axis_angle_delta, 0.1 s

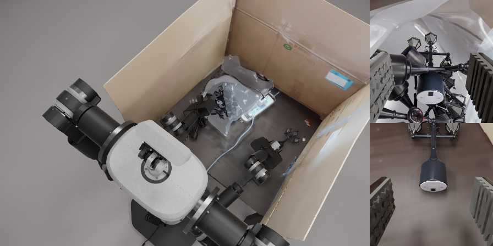R 490 -267 84, 69 -19 -69, -26 -96 0, 50. L 489 123 113, 91 6 -41, 35 -64 68, 46. Camera -102 -191 1559, 27 21 -94, 62 -78 0

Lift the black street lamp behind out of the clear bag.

right gripper: 4.9
left position: 0.0 -1.4 -0.8; rotation: 0.19 0.86 -0.47 5.2; gripper: 4.7
